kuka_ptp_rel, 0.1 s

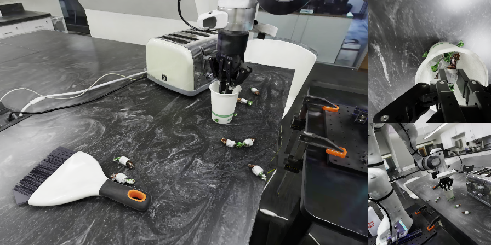R joints -7 10 11 -150 -3 160 -58, 435 35 97, 0 -1 -100, -90 44 0, 20. Camera 305 581 385, 35 -73 -59, -90 -43 0

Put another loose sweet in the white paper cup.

PTP_REL {A1 0.06, A2 0.51, A3 -0.09, A4 0.05, A5 -0.34, A6 0.46, A7 0.29}
GRIP(0.0)
